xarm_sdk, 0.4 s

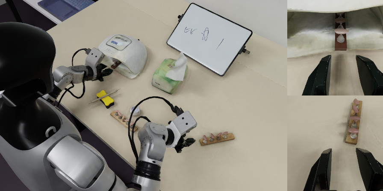R 311 -234 48, 72 -36 -59, -43 -90 2, 33. L 368 184 29, 86 -1 -52, -1 -100 0, 32. Camera -57 -358 739, 46 39 -80, 63 -77 -1
right.set_servo_cartesian([310.8, -234.5, 47.9, 178.0, -53.7, -24.1])
right.set_gripper_position(342)
left.set_servo_cartesian([368.3, 184.4, 29.1, 179.7, -58.8, -0.4])
left.set_gripper_position(329)

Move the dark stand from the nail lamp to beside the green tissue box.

right.set_servo_cartesian([325.7, -259.9, 39.6, 179.1, -65.0, -38.1])
right.set_gripper_position(355)
left.set_servo_cartesian([372.0, 186.3, 34.1, 179.6, -59.3, -0.1])
left.set_gripper_position(333)
